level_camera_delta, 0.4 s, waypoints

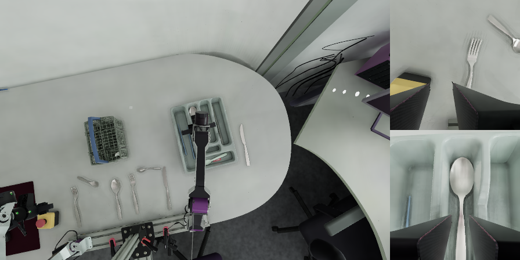R 12 1030 131, -9 94 34, 97 0 26, 23. L -695 965 -267, 2 100 -8, 96 0 27, 25. Camera 1094, 0 99 10, 100 0 0

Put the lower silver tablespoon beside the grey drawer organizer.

R499534511500500500501 L500500500500500500501
